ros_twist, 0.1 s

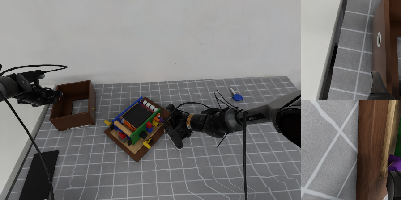R 388 -12 39, 51 56 -65, 44 48 76, 0. L 451 452 104, 49 10 -87, 20 -98 1, 25. Camera 11 38 597, 66 2 -75, 0 -100 -3

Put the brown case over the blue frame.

right_twist: {linear: {x: 0.000, y: 0.000, z: 0.000}, angular: {x: 0.00, y: 0.00, z: 0.00}}
right_gripper: {position: 0.000}
left_twist: {linear: {x: 0.010, y: 0.007, z: -0.020}, angular: {x: 0.00, y: 0.00, z: 0.00}}
left_gripper: {position: 0.024}
